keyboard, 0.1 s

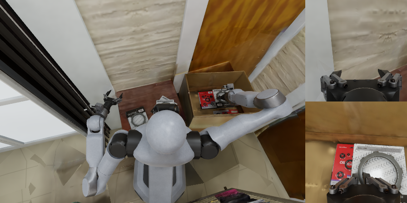R 523 1200 642, -3 90 44, 99 -4 13, 13. L -278 1010 597, 29 29 91, 96 -3 -29, 90. Camera 1165, -2 89 45, 100 2 0

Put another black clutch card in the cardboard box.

R> d5 f13 w4 x13
